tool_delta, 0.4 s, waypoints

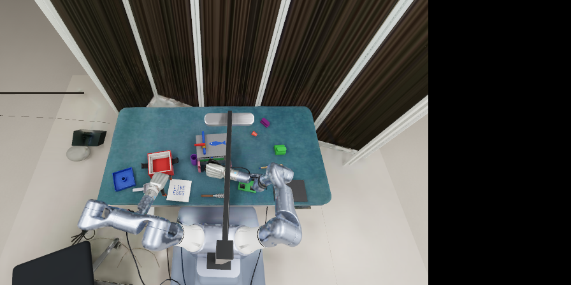R -7 1247 535, -5 82 57, -100 0 -9, 42, tips -23 94 112, -39 128 134, -34 78 77, -48 82 64, -65 81 58. L -263 1267 402, 28 96 -8, 22 1 97, 84, tips -3 78 135, 10 149 148, 13 81 72, 32 79 72, 49 80 66. Camera 1347, 0 88 48, 100 0 0

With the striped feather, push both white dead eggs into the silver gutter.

R500500500500500500498t500500500i500500500 L346524564504481512520t500492504i499509498
